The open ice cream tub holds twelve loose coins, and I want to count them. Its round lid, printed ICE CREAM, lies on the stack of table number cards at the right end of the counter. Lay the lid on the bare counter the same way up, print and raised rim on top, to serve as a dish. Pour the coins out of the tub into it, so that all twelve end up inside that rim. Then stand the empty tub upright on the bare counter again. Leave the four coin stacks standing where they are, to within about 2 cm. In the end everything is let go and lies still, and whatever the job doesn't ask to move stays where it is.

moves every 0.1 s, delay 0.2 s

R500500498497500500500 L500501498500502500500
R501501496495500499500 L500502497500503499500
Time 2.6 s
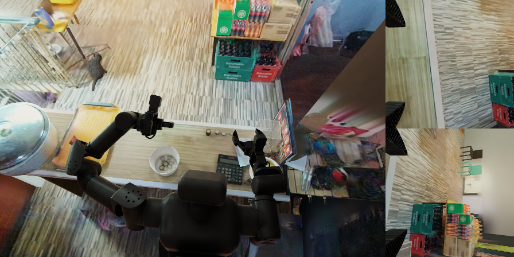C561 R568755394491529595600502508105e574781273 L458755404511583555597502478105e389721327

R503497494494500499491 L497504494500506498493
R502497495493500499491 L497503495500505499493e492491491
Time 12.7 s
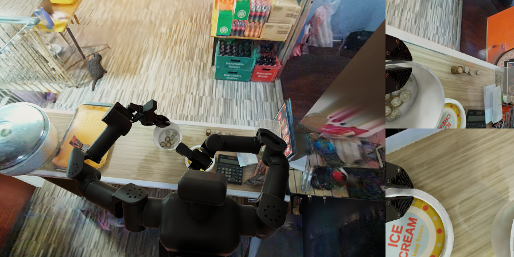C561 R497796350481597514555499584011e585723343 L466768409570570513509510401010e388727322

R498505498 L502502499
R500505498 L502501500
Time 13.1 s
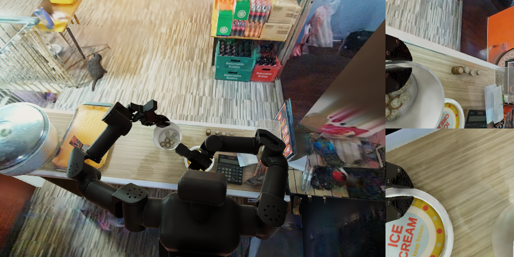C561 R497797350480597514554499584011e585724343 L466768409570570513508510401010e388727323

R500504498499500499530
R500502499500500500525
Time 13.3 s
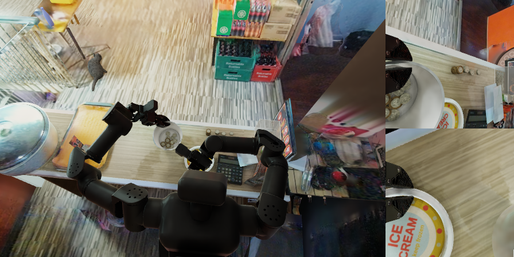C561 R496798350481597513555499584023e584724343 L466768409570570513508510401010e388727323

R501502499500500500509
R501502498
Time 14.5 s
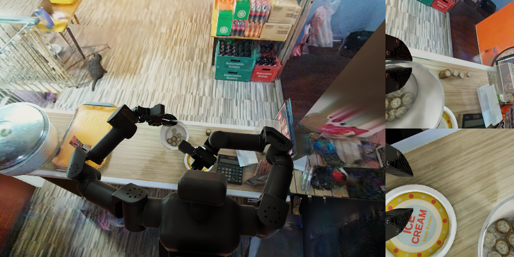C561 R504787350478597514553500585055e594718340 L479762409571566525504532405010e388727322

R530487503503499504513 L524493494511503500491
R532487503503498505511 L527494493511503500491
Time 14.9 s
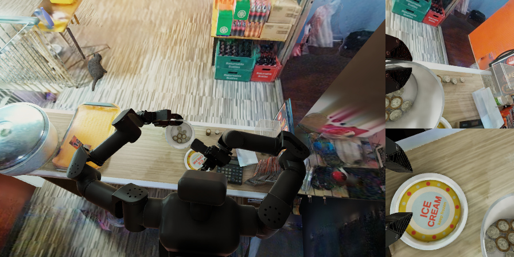C561 R516782352473595517551500586068e606717333 L487759408572562532501546411010e388728322

R532487504502499504511 L526495492512503500491
R531487505503500504508 L526496490511503500491
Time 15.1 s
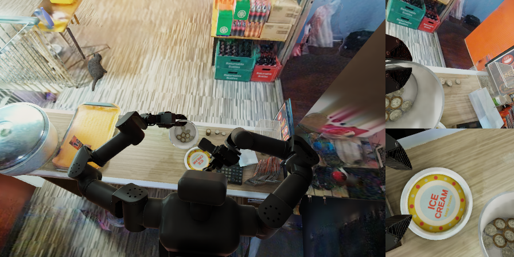C561 R524779352469593518550500586075e614717326 L494757407572558537499555416010e389729322

R531487504503499504513 L526497490510503501491
R533486503503499505511 L525498490510503501491
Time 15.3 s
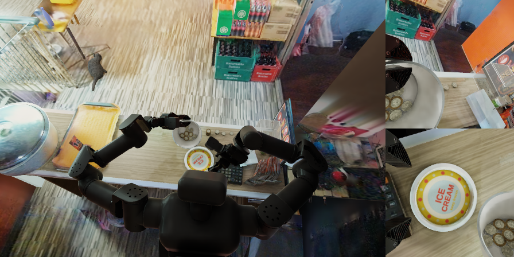C561 R530777353466592519550500587081e619718320 L499756406573555541497561421010e389730323

R532486504503500505508e526491462 L524498490510502500491
R530488504503499504513e524486462 L520499491509502500491
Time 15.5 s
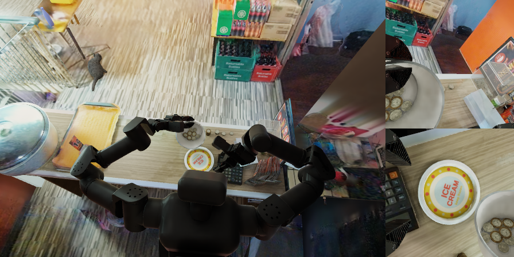C561 R537774354462590520549501587089e625717312 L504755404573552544496567426010e390731324

R526488503503499502511 L517500491507502501491
R521490502502500502508 L514501493506501501491
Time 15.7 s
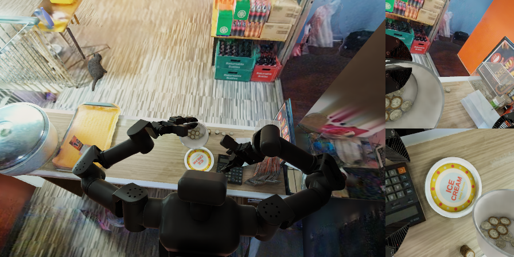C561 R543772354460589521548500588095e629715305 L507755403573550546495572431010e391732325

R517493502502500502500 L512499495505501500491
R514495501 L509499496504501500491
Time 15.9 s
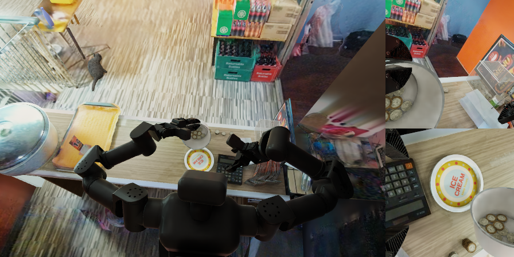C561 R546771355459588522548500588100e631714301 L509755402573549547494574433010e392733325

R508497500501500501500 L505499497
R506497501501499501505e505491486 L505499497503501500491
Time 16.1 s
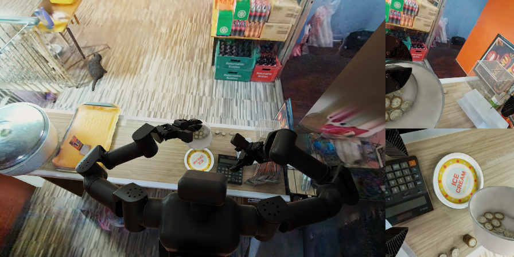C561 R549770355458588523548500588101e633713297 L511755401573548548494576435010e393733326

R507497500501499501505e505490486 L506499497504501500491
R508497500 L507499496503501500491
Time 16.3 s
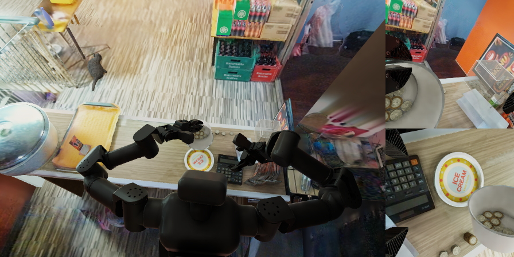C561 R551769355457587523547500588103e634711294 L512755401574547549493577437010e393734326

R506498500 L506499496502500500491
R505498501 L505499498503500500491
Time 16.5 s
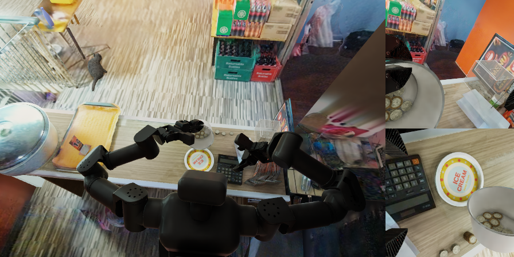C561 R552769355457587523547500588105e635710292 L513755400574546549493578438010e393734326

R505497501501500501500 L505499497503501500491
R505497501 L505499497503501500491
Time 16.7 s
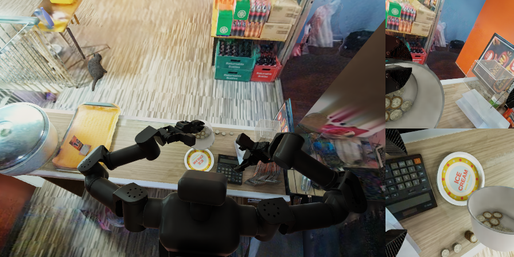C561 R553768355457587523547500588106e635710291 L514755400573545550493579440010e394734326

R505499500 L505498497
R502499500 L503498498
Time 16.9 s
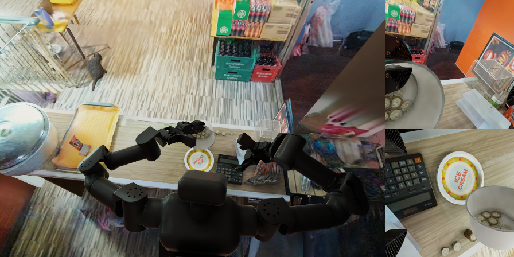C561 R554768356456587524547499588106e635709289 L515755399574545551492580441010e394735327

L501498500
hold
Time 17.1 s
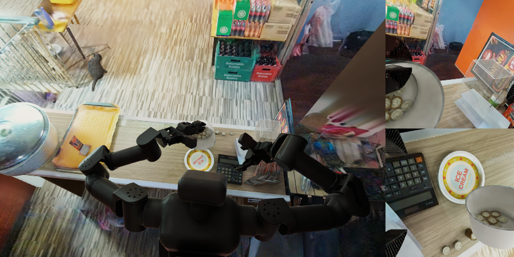C561 R554768356456587524547499588106e636709288 L515755399574544551492581441010e394735327

hold
hold
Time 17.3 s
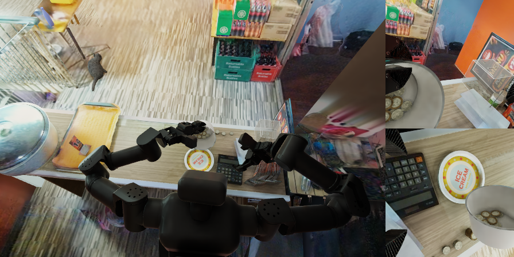C561 R554768356456587524547499588106e636709288 L515755399574544551492581441010e394735327

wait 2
L500500496504500499491
L499501492508500498491
L497510483511500499491
